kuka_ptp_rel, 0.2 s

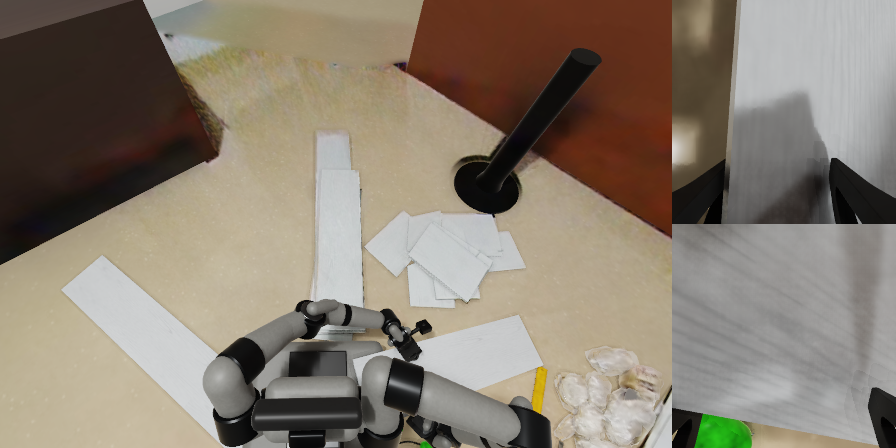R joints -55 101 -135 -112 21 -1 19, -19 -349 171, 22 1 -98, 70 -70 15, 89. L joints -42 -37 -108 -49 104 36 11, 151 -340 167, -28 -47 -84, -81 -35 46, 51. Camera 34 -36 1331, 49 -3 -87, -2 -100 2

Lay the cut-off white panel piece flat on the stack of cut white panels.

R: PTP_REL {A1 -0.02, A2 0.00, A3 -0.01, A4 0.01, A5 0.14, A6 -0.13, A7 0.02}
R: GRIP(90.0)
L: PTP_REL {A1 -0.19, A2 0.19, A3 0.19, A4 -0.18, A5 -0.03, A6 0.04, A7 0.00}
L: GRIP(50.3)
